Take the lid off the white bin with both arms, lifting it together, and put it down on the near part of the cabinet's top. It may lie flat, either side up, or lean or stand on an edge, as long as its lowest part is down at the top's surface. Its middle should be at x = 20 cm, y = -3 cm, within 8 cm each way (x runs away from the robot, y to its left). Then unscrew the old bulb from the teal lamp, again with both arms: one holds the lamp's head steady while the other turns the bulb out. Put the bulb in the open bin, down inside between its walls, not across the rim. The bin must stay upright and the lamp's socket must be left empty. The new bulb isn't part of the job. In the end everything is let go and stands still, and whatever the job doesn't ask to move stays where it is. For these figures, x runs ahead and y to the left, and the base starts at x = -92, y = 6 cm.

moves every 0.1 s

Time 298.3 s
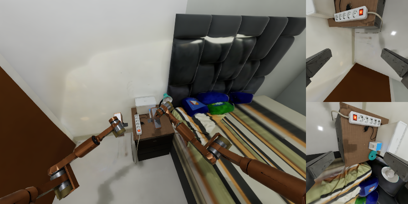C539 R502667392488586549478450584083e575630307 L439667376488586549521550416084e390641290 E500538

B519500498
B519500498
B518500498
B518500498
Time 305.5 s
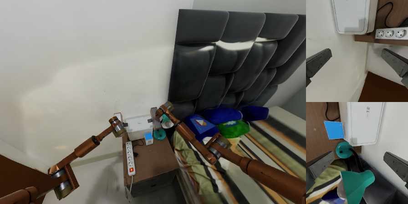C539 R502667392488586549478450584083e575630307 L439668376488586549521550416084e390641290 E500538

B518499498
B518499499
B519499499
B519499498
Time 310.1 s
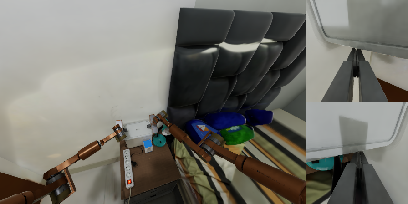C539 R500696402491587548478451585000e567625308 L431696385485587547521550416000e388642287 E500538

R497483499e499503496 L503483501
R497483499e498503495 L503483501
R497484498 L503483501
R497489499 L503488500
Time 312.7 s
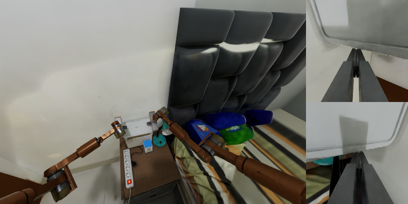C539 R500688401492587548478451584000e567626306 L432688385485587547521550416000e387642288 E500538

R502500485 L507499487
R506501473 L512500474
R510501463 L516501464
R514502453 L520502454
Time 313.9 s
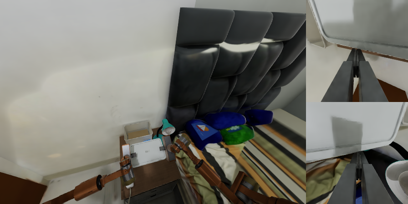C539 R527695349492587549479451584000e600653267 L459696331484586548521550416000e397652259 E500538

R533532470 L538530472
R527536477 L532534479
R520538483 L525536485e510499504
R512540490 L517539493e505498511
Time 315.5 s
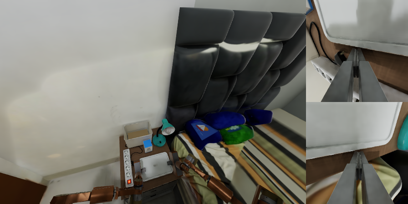C539 R541734341489587548479450584000e615655254 L473734324487587548521550416000e404651263 E500538

R504500501 L496500499
R503500500 L498500499
Le498499506
Le499499506
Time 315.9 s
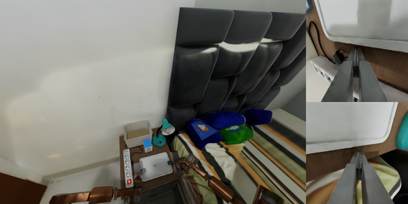C539 R542733341489587548479450584000e616655254 L472735322488587548521550416000e403651263 E500538

hold
hold
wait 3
R500494500500503502500 L500495500
R500487500499506504500 L500490500
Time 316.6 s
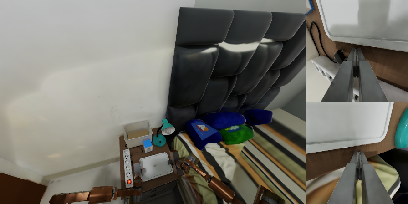C539 R542732341488586549481450584000e616655254 L473734322488587548521550416000e402651264 E500538

R499479500499513510500 L500482500
R499472501499520515500 L500474501
R499471501500526521500 L503468504499497497514e495497511
R498471502501531526500 L506464507499494494507e497497512
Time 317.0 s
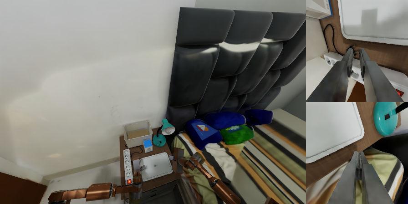C539 R542721343484584552518451585000e615655245 L473723323488587548523549416009e400650266 E500538

R498476502502533530500 L510462512499489490500
R498480503503534532500 L513462515499486487500
R499482502503534532500 L515463517499485486514
R498481503504534532500 L516464518499483484514
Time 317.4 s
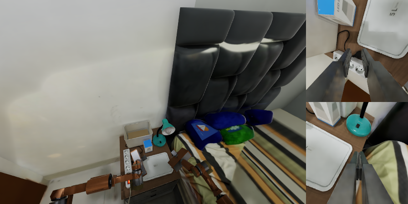C539 R541709345476570568582477553000e603653224 L478704331496589545551541424017e402650269 E500538

R497482502503533534500 L517463519499483483511e508496513
R497482502502532535500e467488471 L516463519498483484508e508494516
R497482503500528538500e484492482 L516462520498483484510
R497482504500524539500 L516463519499483484508
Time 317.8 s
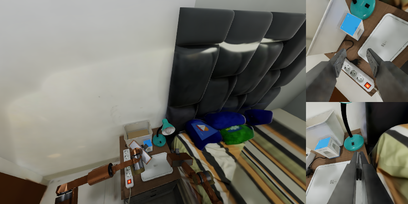C539 R540700347474555580595529510000e591649211 L485688339507590544578523442034e407648274 E500538

R499483504499522542500 L517463519499483484510
R498484503499520544500 L517463520499483484508e510492519
R498484504500519544500 L519467521499484484510e508489525
R500483504500519543500 L519470525499484485509
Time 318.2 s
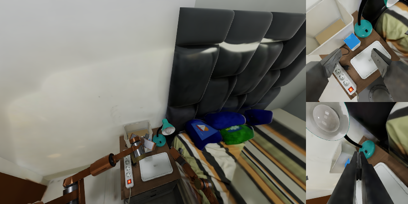C539 R539694349469539587561578486000e593648209 L491674347516587546592504461049e411645279 E500538

R500483504499519543514 L521475529499484485510
R499484504499519544505 L524479531499484485508e512488521
R499486503498516545500 L525483532498484485510e509485526
R499486504497514545505 L525484535499485485508
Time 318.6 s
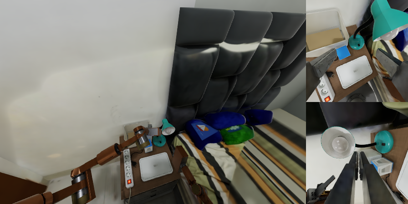C539 R538687350473523594491596474001e599649210 L501665361524583550597481486065e417641287 E500538

R499488504495511546521e522506515 L525485535499484485509
R498490502495507548516 L526486534499484485508e513485520
R499490502495506548519 L525488533499486486508e509482524
R501490504495505547516e530506525 L523489532500488488506
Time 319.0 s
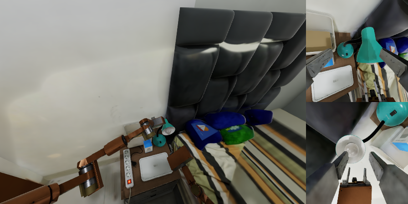C539 R538681351473512596420552471035e612653220 L512659378530577556589457511080e424634294 E500538

R500491503495505548519 L523496526500491492504
R500491503495505547516 L523502521499494494500e510482519
R499492503496504542515 L518505515500497497500e502482522
R500493503497504536512 L514507512
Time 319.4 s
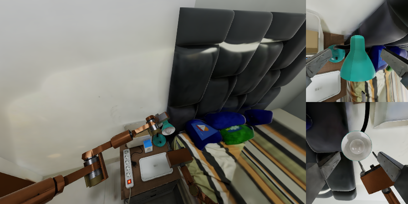C539 R537677352476502597404485476063e619654229 L521659387532575558585450518083e428628301 E500538

R499495502498502525507 L510506508
R499497501498501515505 L506504505e497490513
R500499500499501507500 L503502502e494492512
hold
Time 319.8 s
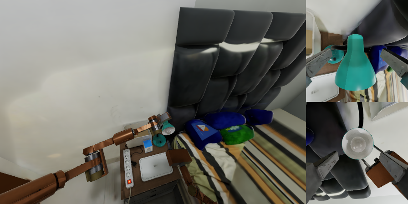C539 R538676353478500597408466479069e619654232 L524661388532575558585450518083e429625304 E500538

hold
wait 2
R499500503 L501504502
R499500507 L502507504
R497500514 L504513509500499499493
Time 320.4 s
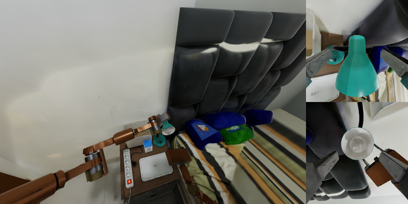C539 R537676355477500597408467479069e619655234 L523664390532575558585450519081e429624305 E500538

R497499520 L506518513499499499493e501487513
R496499525 L508520514499500500493e503484515
R495499527 L506519517501500501494
R495498526500501500500 L506517514
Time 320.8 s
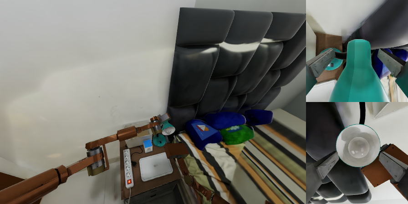C539 R535676365478500597408467479069e615656242 L526672396531575558585450519072e432619308 E500538

R495499524 L507515511
R496499519 L506510508500500499493e506489507
R497499515 L504507505500500500493e502489509
R498500511 L500503505500500501487
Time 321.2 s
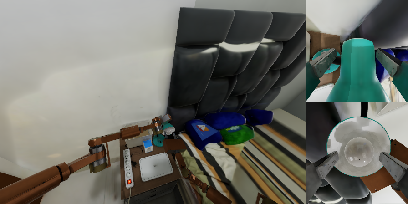C539 R534676372478500598408467480069e612656247 L529676399532575558584450519066e435615310 E500538

R498500507 L501501502500500500487
R499500503 L501501500500500500487
L500501500500500500487
L500500500500500499487e495495507
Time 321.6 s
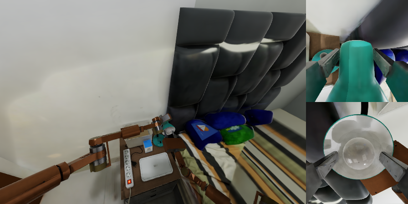C539 R533676374478500598408467479069e611656249 L529676400532575558585450518053e435615310 E500538

L499500500500500499493e496495507
L499500501500500500493
L501501499500500500493
hold
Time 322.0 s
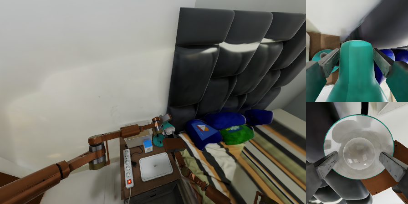C539 R533676374478500598408467479069e611656249 L529676400532575558584450518053e434614311 E500538

hold
hold
hold
hold
